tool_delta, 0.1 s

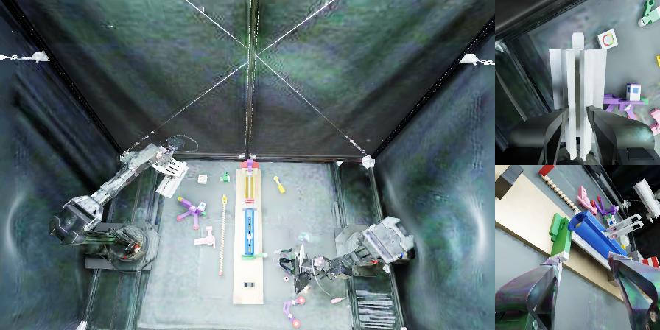R 145 1122 160, -92 32 21, -12 -77 62, 48. L -291 1033 468, 3 100 9, 90 1 -44, 21. Camera 1216, 2 89 45, 100 -2 0

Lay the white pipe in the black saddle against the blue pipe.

R500500500500500500501 L494516496501501499479
